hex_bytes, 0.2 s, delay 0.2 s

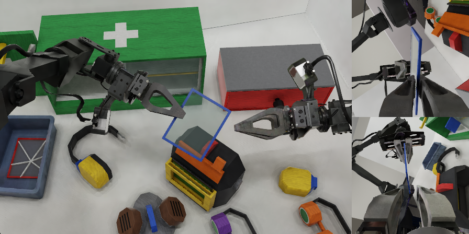R 120 593 371, -99 10 -5, 7 90 43, 21. L 6 578 394, 85 31 -42, -3 83 55, 3. Camera 826, 0 83 55, 100 0 0

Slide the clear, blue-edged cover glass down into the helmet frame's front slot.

80680B7F47F58127FCAF28767E57BE610A4BA91FFF
